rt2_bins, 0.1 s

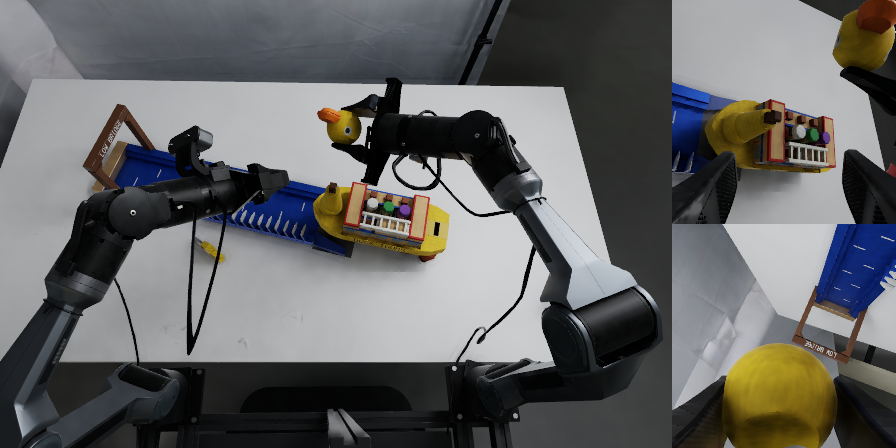R 391 -31 295, 42 76 -50, -89 24 -39, 52. L 292 93 299, 50 -64 -58, -16 -73 67, 58. Camera -6 2 851, 38 -2 -92, -1 -100 2

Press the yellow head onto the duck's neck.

0 124 137 125 131 135 132 227 128 128 128 128 128 128 107
